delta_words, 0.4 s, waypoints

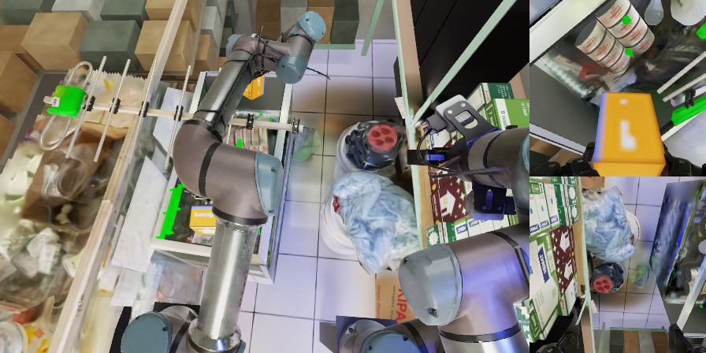R 300 566 274, 4 89 46, -100 2 5, 88. L -92 869 747, -60 79 15, -64 -35 -69, 62. Camera 984, -6 92 39, 100 6 0

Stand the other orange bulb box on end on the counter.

L left 10 up 27 away 5 tipnear 31 cw 39 tipleft 2 close 39
